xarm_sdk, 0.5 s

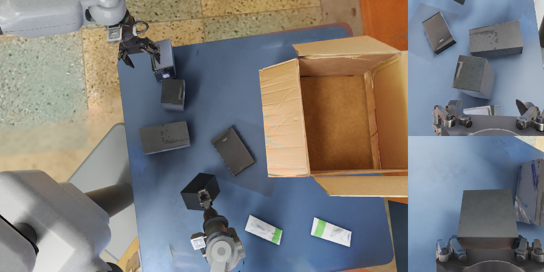R 303 -285 142, 24 41 -88, 44 76 48, 72. L 516 128 282, -10 -37 -92, -69 69 -20, 89. Camera 386 -208 1438, 6 4 -100, 63 -78 1
right.set_servo_cartesian([302.9, -285.3, 141.6, 151.3, 0.0, 149.6])
right.set_gripper_position(682)
left.set_servo_cartesian([516.3, 128.4, 281.9, -167.5, -19.2, -139.4])
left.set_gripper_position(844)

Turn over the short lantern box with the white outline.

right.set_servo_cartesian([303.8, -260.8, 139.0, 152.1, -17.9, 138.0])
right.set_gripper_position(296)
left.set_servo_cartesian([516.2, 128.3, 281.6, -167.5, -19.2, -139.4])
left.set_gripper_position(846)
